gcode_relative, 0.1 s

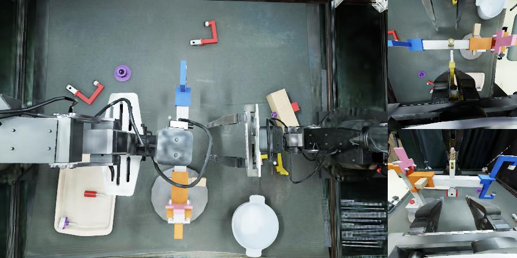R 6 -62 150, -3 98 -17, 100 3 2, 57. L 1 69 220, -2 -26 -96, -100 3 1, 10. Camera -3 -2 699, 7 -5 -100, 0 -100 5

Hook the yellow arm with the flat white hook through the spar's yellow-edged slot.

T1 G91 G1 X0.0 Y0.0 Z0.0 A0.0 B0.0 C0.0 S57.7
T2 G91 G1 X0.1 Y-1.7 Z-0.5 A0.0 B0.0 C0.0 S0.0
